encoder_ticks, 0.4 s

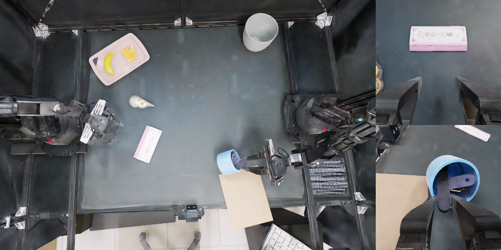R joints 61 6 68 -115 54 153, -163 -191 59, -6 89 -46, 97 15 17, 18. L joints 15 -37 78 -50 26 79, -28 255 67, -24 -56 -79, -92 40 0, 47. Camera -175 12 897, 19 -1 -98, -4 -100 0
2740,2111,2822,738,2665,3784,18,2218,1627,2935,1475,2346,2944,47

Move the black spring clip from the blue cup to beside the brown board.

2751,2138,2840,727,2657,3802,0,2218,1627,2936,1475,2346,2944,47
